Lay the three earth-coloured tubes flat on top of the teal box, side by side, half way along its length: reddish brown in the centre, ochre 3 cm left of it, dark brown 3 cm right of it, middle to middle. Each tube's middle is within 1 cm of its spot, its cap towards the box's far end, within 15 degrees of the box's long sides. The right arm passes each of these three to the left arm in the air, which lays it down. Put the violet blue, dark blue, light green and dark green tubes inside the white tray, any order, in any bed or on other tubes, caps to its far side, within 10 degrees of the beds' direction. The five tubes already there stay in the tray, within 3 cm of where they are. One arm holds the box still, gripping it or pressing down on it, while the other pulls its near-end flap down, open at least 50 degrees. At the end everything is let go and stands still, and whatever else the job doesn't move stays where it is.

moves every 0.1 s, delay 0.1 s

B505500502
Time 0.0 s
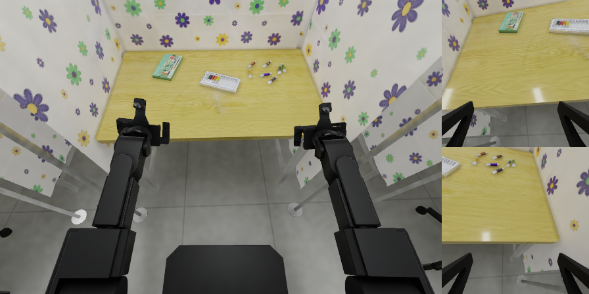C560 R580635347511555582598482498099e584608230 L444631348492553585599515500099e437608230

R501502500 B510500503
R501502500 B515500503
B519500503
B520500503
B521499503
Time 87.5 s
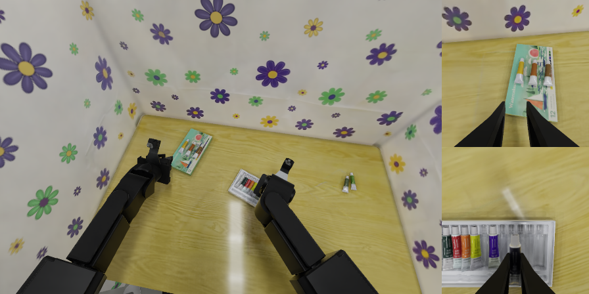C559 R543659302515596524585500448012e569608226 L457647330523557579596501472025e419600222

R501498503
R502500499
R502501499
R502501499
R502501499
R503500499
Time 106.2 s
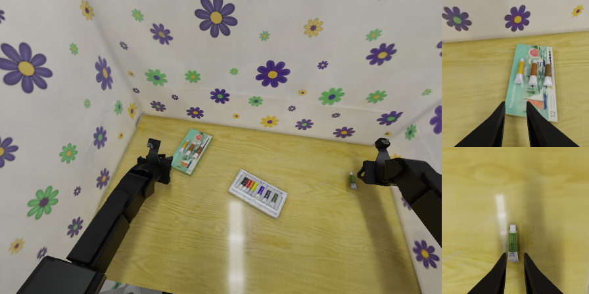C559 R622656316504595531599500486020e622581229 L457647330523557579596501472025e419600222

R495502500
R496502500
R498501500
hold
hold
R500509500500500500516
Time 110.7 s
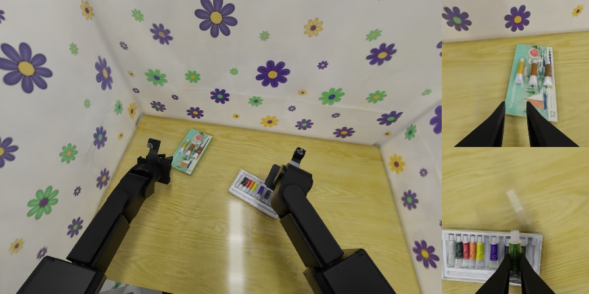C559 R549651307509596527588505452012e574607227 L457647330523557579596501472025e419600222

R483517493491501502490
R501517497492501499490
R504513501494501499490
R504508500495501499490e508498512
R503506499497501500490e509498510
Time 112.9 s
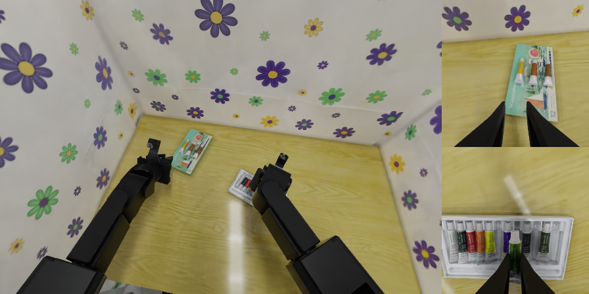C559 R538659304507599515586501449012e568608233 L457647330523557579596501472025e419600222

R501508499e503499505
R500506500e503499506
R503506502
R502503504
R501501503
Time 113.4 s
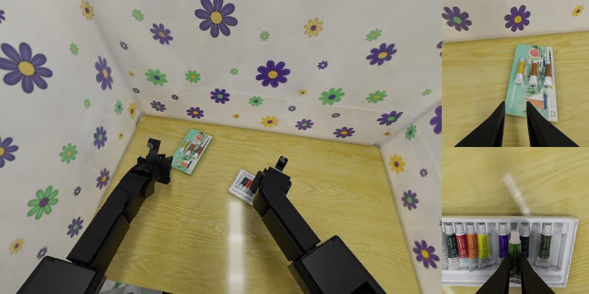C559 R539663303507599514586501449012e568608233 L457647330523557579596501472025e419600222

R500499503
R500499503
R500499503
R499499503
hold
hold
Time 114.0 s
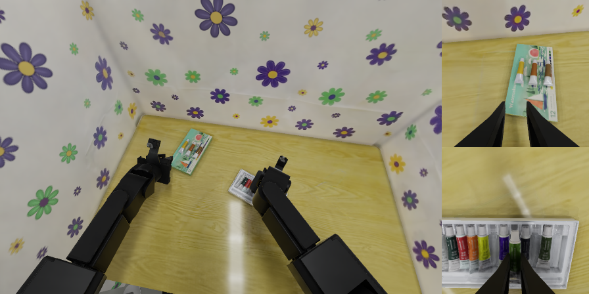C559 R539663304507599514586501449012e568608233 L457647330523557579596501472025e419600222

hold
hold
R500500501
R501500502
R501500502
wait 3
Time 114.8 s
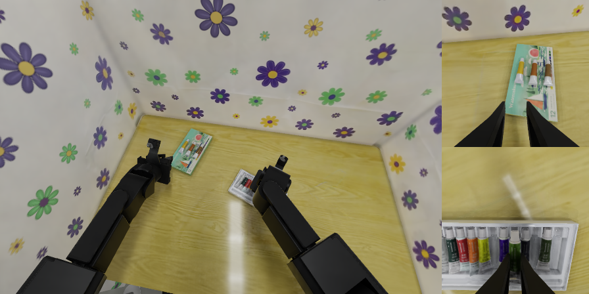C559 R540663304507599514586501449012e568608234 L457647330523557579596501472025e419600222

R500500500500500500514
R500500500500500500510
R500500500500500500508
hold
hold
hold
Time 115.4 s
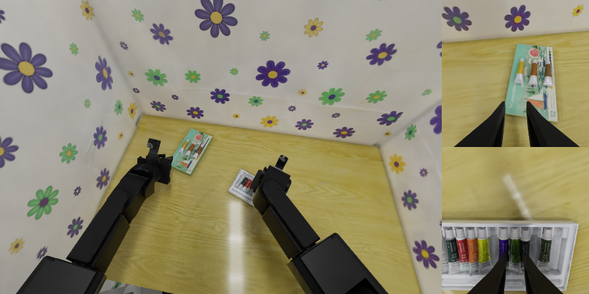C559 R540663304508599514586501449020e569608234 L457647330523557579596501472025e419600222

R500488500
R500476500
R500463504
R500456507503499500500
R500471507503499500500
R500487506504499500500
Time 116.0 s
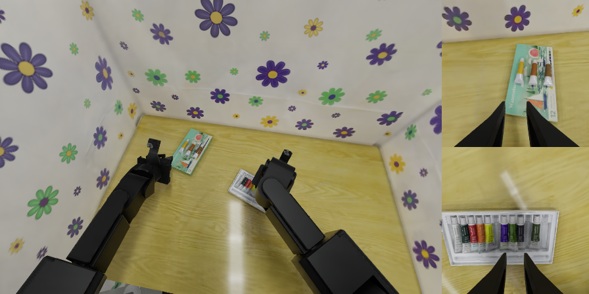C559 R539651304508599511585499448020e571607236 L457647330523557579596501472025e419600222

R500497499
R500499497
R500499498
R500498498
R501498499
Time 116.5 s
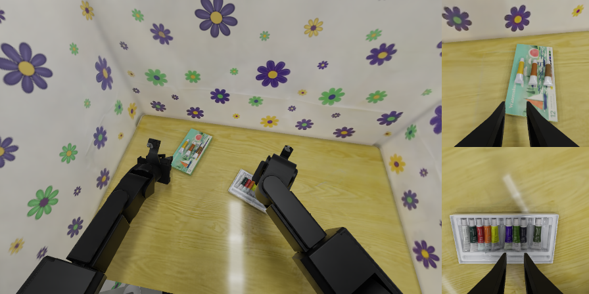C559 R539650305507599513585500448020e572607238 L457647330523557579596501472025e419600222

hold
hold
hold
hold
R486500505505491500500 L501502501500500500475
R472500511510483501500 L501504503500500500475
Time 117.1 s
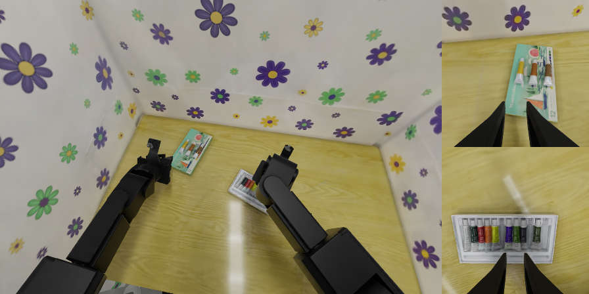C559 R539649306508598516587501450020e572607238 L457647330523557579596501472018e419600222

R462501509510480502500 L501506505500500499489
R461502507510480502500 L501508506
R460503506509480502500 L501508506
R460502506509481502500 L503505508
R460503507510481502500 L505503511
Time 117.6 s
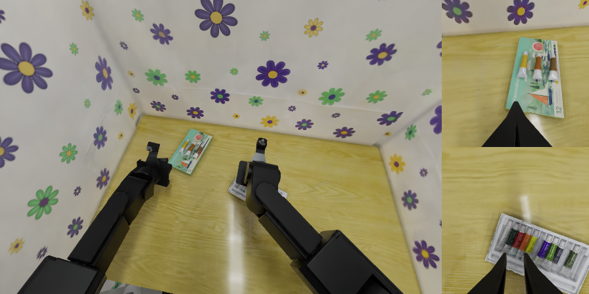C559 R524648313498592538598509485020e572607238 L455651329522559578596501473000e419600222

R460503509510480502500 L506501514
R462505508509480501500 L507499516502499499500
R464505510510481500500 L507499516
R464502515511481500500 L509500515
R465504514510481500500 L507500515
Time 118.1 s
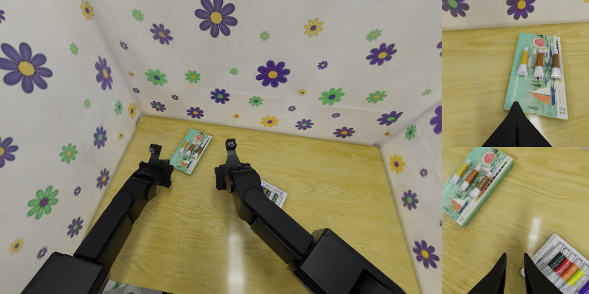C559 R506648317480583552597512520020e571606241 L456654330522559578596500473000e420601224

R466505513510481500500 L506499515
R468506512510481499500 L506498515
R468506513510481499500 L507498514
R468506514510481499500 L507498513
R468506514510481499500 L507498513
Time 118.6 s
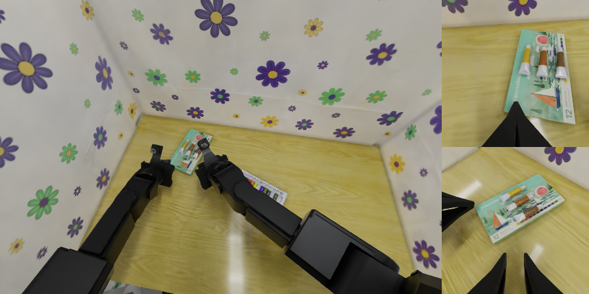C559 R485647324455569557581504558020e570603253 L456657331521559578596500474000e421601226

R467506514511481499500 L506498512
R467508513509482499500 L506497513
R465508512507483499500 L507496513
R476513508500490499500 L507496512
R488519505494496499500 L507495512
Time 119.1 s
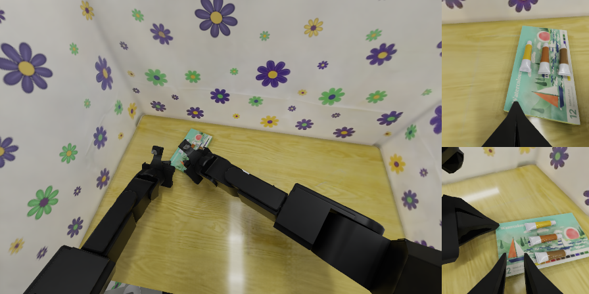C559 R472649329438559552560493580020e566599267 L456660331521559578597500474000e422601227

R495519501492499500500 L507495512
R498516502493501499500 L507494513
R495507502496501500500 L507493513
R492501503 L507493513
R492498502 L507493513
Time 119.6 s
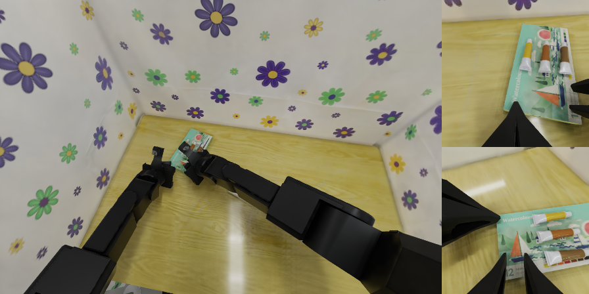C559 R471657329437564544557499582020e562597270 L456661331521559578597500474000e422601227

R493497503 L507493512
R493496503 L505493510
R493496503 L502497504
R493496503
R494497502
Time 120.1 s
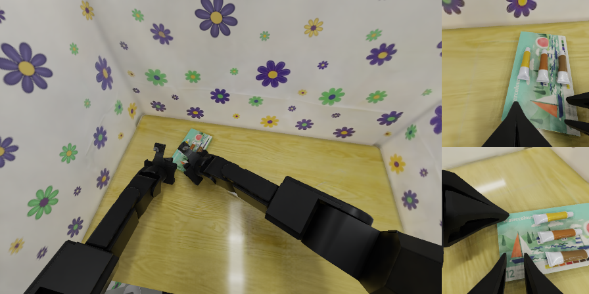C559 R470657329437565544557499582020e561597271 L457659334521558579596500473000e423602229

R497498501
hold
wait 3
R502508501 L501505497
R503513501 L501509495
R504515501499501499500 L501512493
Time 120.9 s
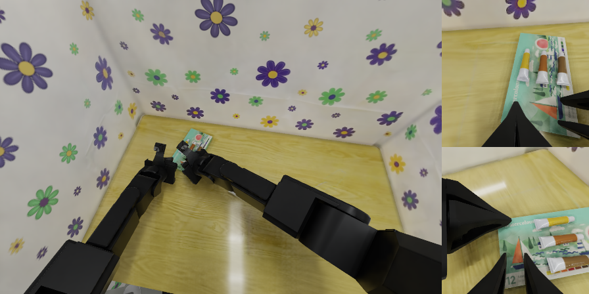C559 R469658330436563544557500582020e560597271 L458659334522557579596500473000e423602229

R504512500 L499511493
R502508499 L498508494
R501505499 L499506494
R502504498 L498506493
R502504497 L498507492
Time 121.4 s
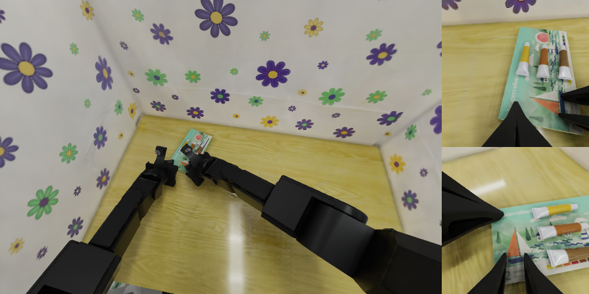C559 R471663330437564544558501582020e559597271 L458662334522557579596500473000e424602229

R504506496 L498507492
R505508494 L498507492
R505508494 L498506492
R506507496 L498505492
R505506497 L499505492
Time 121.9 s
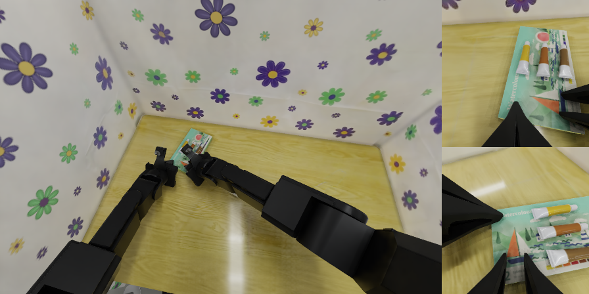C559 R471663330436563545558501582020e559597271 L457662333522557580596500473000e424602229

R505506497 L498505492
R505506497 L499504493
R506506496 L499502496
R504504498 L499502496
R503503499 L499502496
R503502499 L499503496
R503503499 L499503496
R502502499 L499503496
R503502499 L500502496
R503502499 L500502497
R502502499 L500502498
R502502499 L500501499
R502502499
R502502499
R502502500
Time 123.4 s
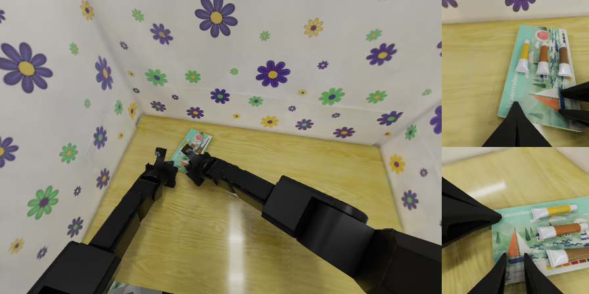C559 R471663330436563545558501582020e559597271 L457663333522557579596500473000e424602229

hold
R502501500
R501501500
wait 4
R502502499
R504504498
R504504498
R503504498
R503504498
R503504498
R503504498
R503504498
R503504498
R503504498
R503504498 L499500498
R503504498 L498501496
R503504498 L498502494
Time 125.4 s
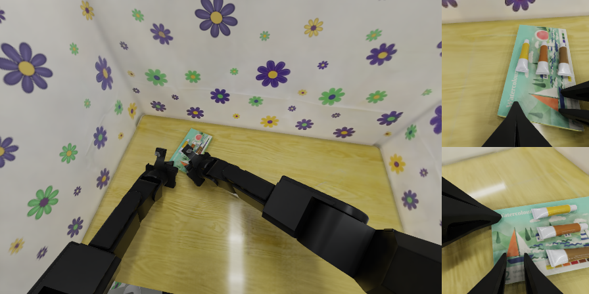C559 R471663330436562545557501582020e560597271 L458663333522557579596500473000e424602228

R503503498 L497502494
R503503498 L496501494
R502504498 L495502494
R502503498 L494502494
R502504498 L493502494
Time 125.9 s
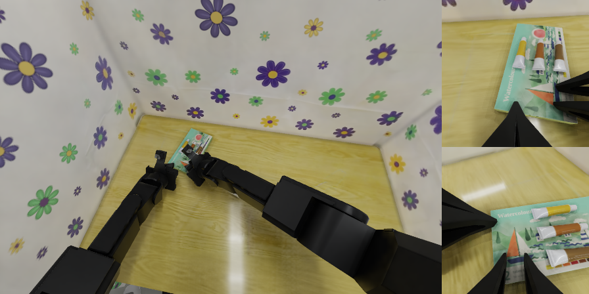C559 R471663330436562545557501582020e560597271 L458663331522556580596500473000e423602227

R502503498 L492502493
R502504498 L492503494
R502503498 L492502495
R502503498 L493502495
R502503498 L493502495
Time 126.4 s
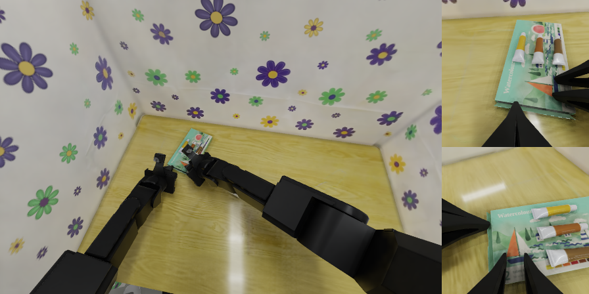C559 R471663330436562545557501582020e560597271 L457663328523557579596500473000e423602225

R502504498 L493501496
R502503498 L493496500
R502503498 L492492502
R502504498 L494487504
R502503498 L495483507
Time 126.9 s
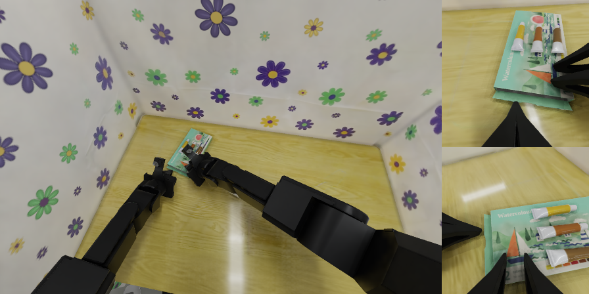C559 R471663330436562545557501582020e560597271 L457665325523558578596500472000e422601223

R503504498 L496484510
R502503498 L497487512
R502503498 L497490513
R502503498 L497490513
R502503498 L498493514
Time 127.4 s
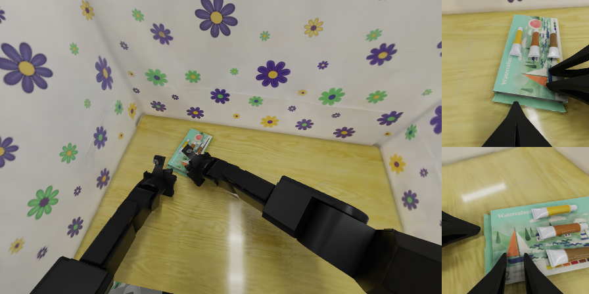C559 R471663330436562545557501582020e560597271 L458662325523559577596500472000e422601222

R502503498 L498496515
R502503498 L498496515
R502503498 L496497512
R502503498 L497492515
R502503498 L497491515
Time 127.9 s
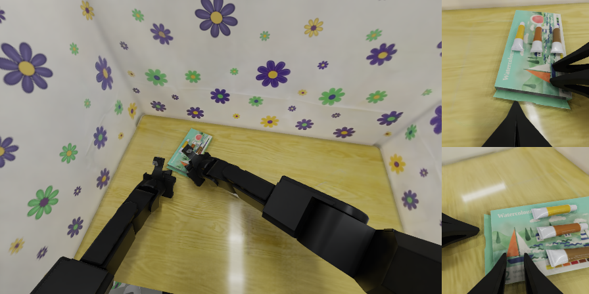C559 R471663330436562545557501582020e560597271 L457664324523560577596500472000e422601222

R502503498 L497491515
R502503498 L497491515
R502503498 L498491515
R502503498 L499492513
R502503498 L500495507
R502503498 L499499502
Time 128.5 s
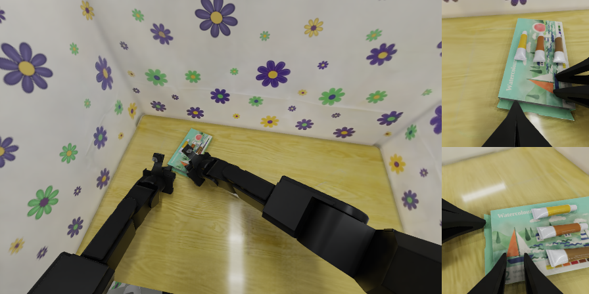C559 R471663330436562545557501582020e560597271 L456662328522558578596500472000e422601224

R502503498
R502503498
R502503498
R502503498
R502503498 L499499504
R502504498 L499499507
R502503498 L499499506
R502503498 L500499502
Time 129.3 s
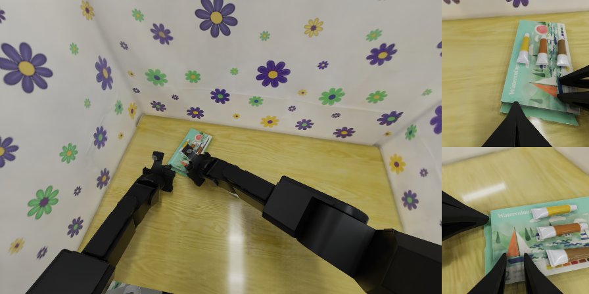C559 R471663330436562545557501582020e560597271 L456662329522558579596501473000e422601225

R502503498
R502503498
R502503498
R502503498
R502503498
R502504498
R502503498
R503503498
R502503498
R502504498
R502503498
R503504498 L500501498
R502503498 L500501498
R503504498 L500502498
R502503498
R502503498
R502503498
R502503498 L500502499
R502503498 L500503499
R502503498 L500506498
R502503498 L500508497
R502503498 L501509497
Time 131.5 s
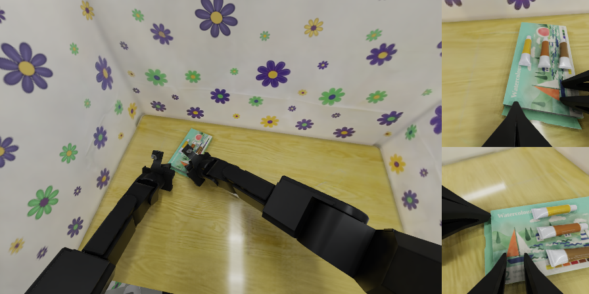C559 R471663330436562545557501582020e560597271 L455662330522557579596501473000e422601226

R503503498 L502508497
R502503498 L502508497
R502504498 L502507498
R502503498 L501508498
R502503498 L501508498
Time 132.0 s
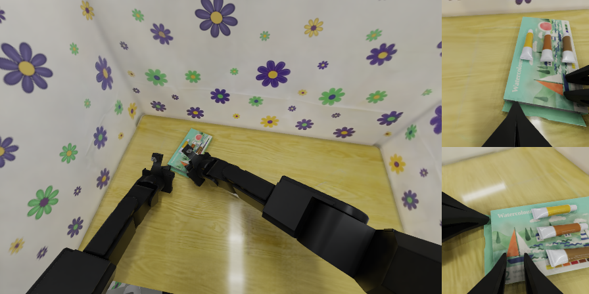C559 R471663330436562545557500582020e560597271 L455664329521557579596501474000e422601226

R502503498 L501506499
R502503498 L502503500
R502503498 L503501501
R502503498 L503501501
R502503498 L503501501
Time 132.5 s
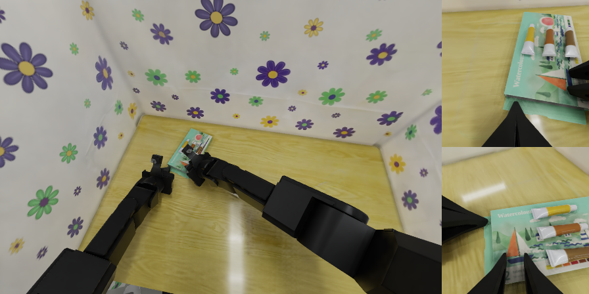C559 R471663330436562545557500582020e560597271 L454666328521558579597500474000e422601226

R502503498 L503501501
R502503498 L503501501
R502503498 L503501501
R502503498 L503500501
R502504498 L503500501
R502503498 L502500501
R502503498 L502500501
R500502499 L502498500
R497500501 L501495498
R496496502 L501493496
R494493504 L500491495
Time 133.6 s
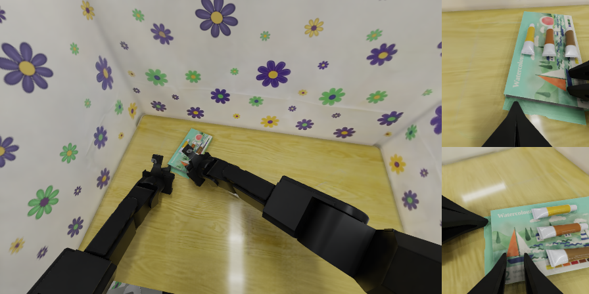C559 R471663330436562545557500582020e560597271 L455666328521558579597500474000e422601226

R496480501 L499487492
R499467499 L497482491
R513455488502500504500 L496477484
R520446480503499506500 L495476477
R514444480504498508500 L491473478
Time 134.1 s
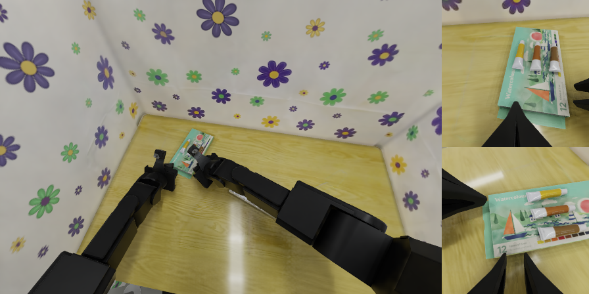C559 R479661327442569543558499581020e567598268 L459659329523557579596500472000e422601224

R507447485505498508500 L488471483
R497453492504499508500 L489475486
R495460494503499507500 L490481486
R492468498503499506500 L490490487
R491472500503499506500 L489494488
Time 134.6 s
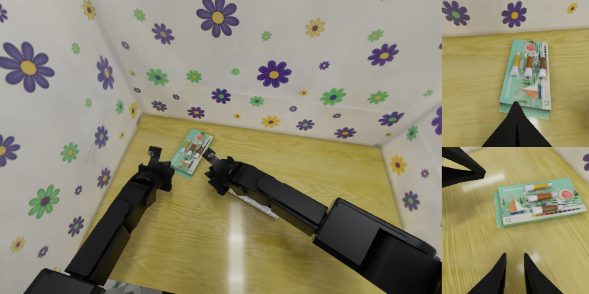C559 R491649317440568543558499582020e585598258 L459647325524556579596500472000e419600217

R488476502503499506500 L489498488
R487478503503499506500 L488500488
R487480504502500505500 L489502488
R487480504502500505500 L489502488
R486479504502499505500 L489502488
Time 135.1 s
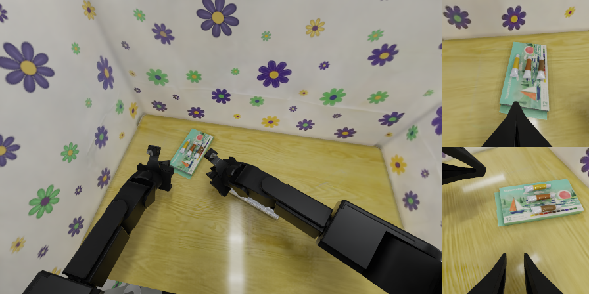C559 R492647316440568543558499582020e586598257 L459645324524556579596500472000e419600217

R486480504502499505500 L492502492
R488484505502500504500 L496500497
R492490504502500503500 L498499499
R493493502 L498500499
R494495501
